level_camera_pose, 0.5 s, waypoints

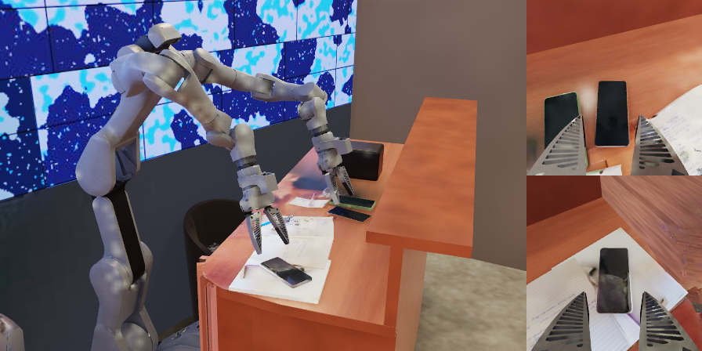R 27 758 1479, 30 87 -39, -79 0 -61, 91. L 291 768 1883, 34 91 -25, -60 1 -80, 91. Camera 837, 0 34 94, 100 0 0
R507689620530587461421500439091 L573692721534591475440501420091

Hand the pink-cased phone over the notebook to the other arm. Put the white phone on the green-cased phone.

R512691613530587460421500439093 L574696719534591475440501420093
